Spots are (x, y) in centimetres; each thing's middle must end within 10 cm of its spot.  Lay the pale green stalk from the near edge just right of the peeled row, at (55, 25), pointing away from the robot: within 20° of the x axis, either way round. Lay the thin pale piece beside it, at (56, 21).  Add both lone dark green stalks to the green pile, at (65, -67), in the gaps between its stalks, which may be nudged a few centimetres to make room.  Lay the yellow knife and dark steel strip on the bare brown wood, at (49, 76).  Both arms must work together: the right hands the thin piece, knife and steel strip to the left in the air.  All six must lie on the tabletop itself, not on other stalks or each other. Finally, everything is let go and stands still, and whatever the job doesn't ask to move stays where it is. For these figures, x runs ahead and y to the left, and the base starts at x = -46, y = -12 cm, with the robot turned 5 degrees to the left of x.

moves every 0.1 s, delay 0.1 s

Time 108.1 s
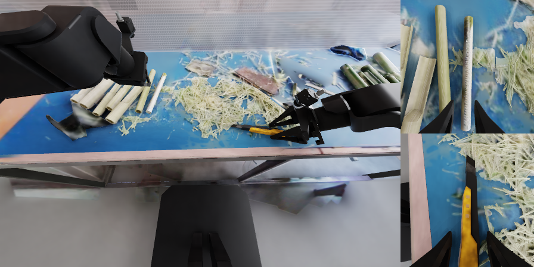C560 R554575295434574514519498598041e646518245 L458559330505587549599501490024e389513284

R501503499 L501494499
R502503499 L501494498
R501502500 L501495499
R501502500 L500498499
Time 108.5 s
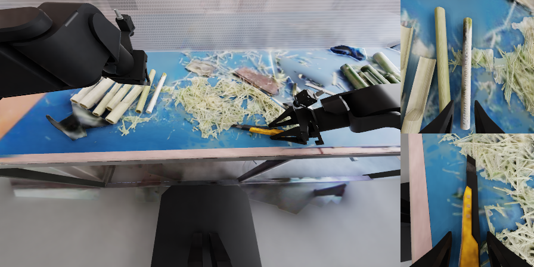C560 R554575294434574513519499598041e646518245 L458557330505586550599501489024e389512284

hold
hold
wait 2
R501501500500500500460 L497496498501507499500
R501501500500500500460 L495493495502514498500
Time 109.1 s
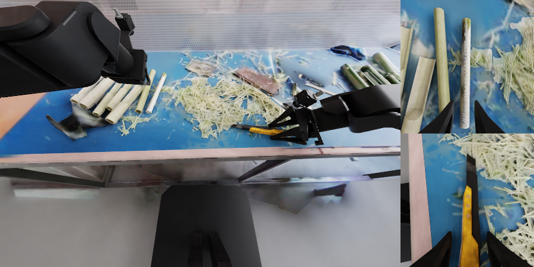C560 R554576294434574513519499598034e646518245 L459557329507586550599500485024e388512282

R501500500500500500473 L486493494503512497506
R501500500500500499478 L486499492501512498506
R500485500500500499478 L491501493500511499507
R500470500500500499478 L490500496500508499500
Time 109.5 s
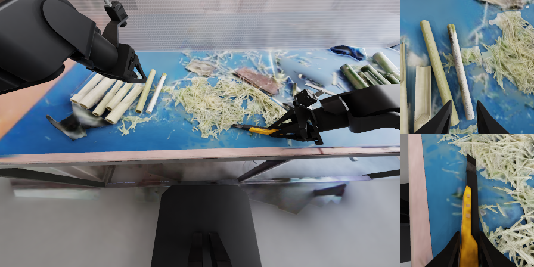C560 R555575294434574512520501598023e646518245 L457552326521584551593499463030e380513271

R498459503503499501490 L491501497500507498500
R498468504505500502490 L490504500
R487477506505498501490 L488504501499503499500
R476480507502496500490 L492502499500508499500
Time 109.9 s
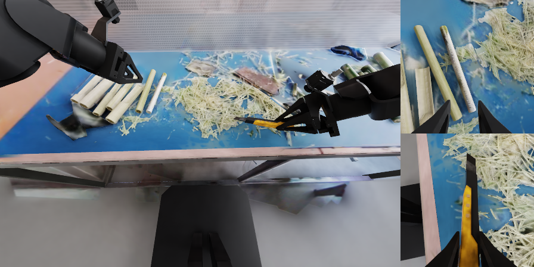C560 R555567295436576512520502598023e646516246 L457550324529582549587498451032e376513264

R465474510503493502490 L486501500500505499500
R460479510504491502490 L486501500500505499506
R462485510504492502490 L488501500500507498506
R461488511503493502490 L487501501499506498500
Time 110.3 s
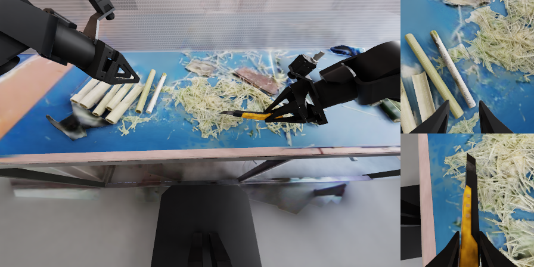C560 R543562298435576508513501599023e642518257 L456548322538580546578499438036e373513257

R474489507502495502490e487510527 L487504504
R475489509502495502490e485510527 L489503503499502499500
R470490512501496502490 L491502499500507499500
R460491512500494502490 L486501501500506499500
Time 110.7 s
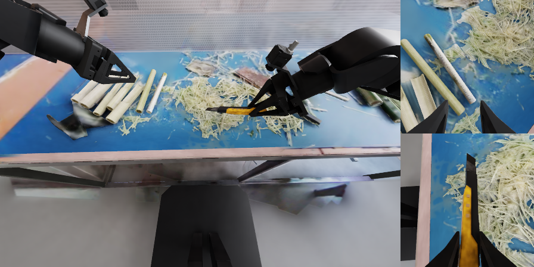C560 R533559301435576504507500600023e636521270 L455546320544579542571498429037e371513253

R472491507501495502490 L488503503
R476491509502496501490 L488503503499502499506
R472491512502496501490 L491502499500507498506
R461488514502493502490 L487501502500506498500
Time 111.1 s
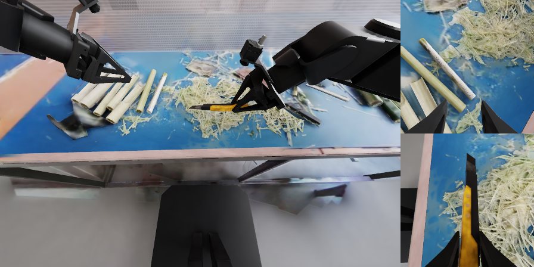C560 R522558304434576500500500600023e628523282 L454545319550578538562499421041e370512250

R473491508501495501490 L488504504
R476492510501497501490e479504520 L488503503499502499500
R472492512501496501490e474505522 L489502499499506499500
R460489513500494502490 L487500501499506499500
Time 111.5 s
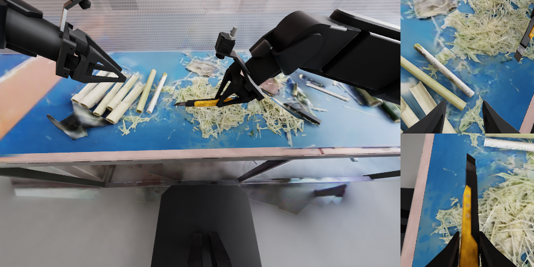C560 R511557308435576496494500600023e618524292 L453543317555576534552500415043e370512247

R472490509501496502490 L489502504
R475490511501497502490 L489502504499502499507
R472489513502496502490 L490501500500506498507
R461488514502495502490 L488500501500506498500
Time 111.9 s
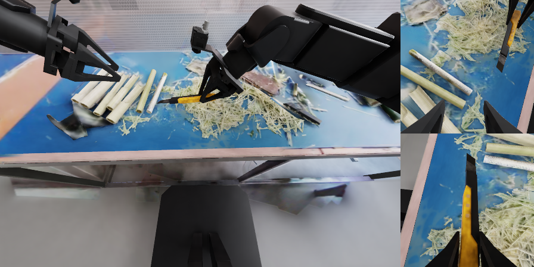C560 R500556311435575491487501599023e607525300 L452541316560575528542500409047e370512247

R473489508501496502490 L488503503
R476491510501497501490 L488503504499502499500e499507499
R472491514501496500490 L489502500500506499500e499507500
R461489514501494501490e458499517 L489500502500507498500
